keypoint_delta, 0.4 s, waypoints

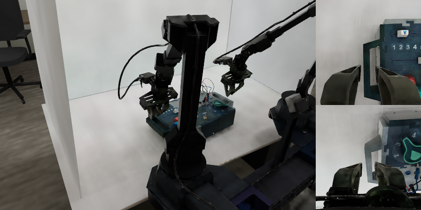R 322 547 981, -12 97 21, -85 1 -53, 24. L -12 543 802, -16 96 23, 83 0 56, 25. Camera 672, 0 53 85, 100 0 0

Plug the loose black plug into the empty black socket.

R494479492502500495507500504 L485483509495500497502500502
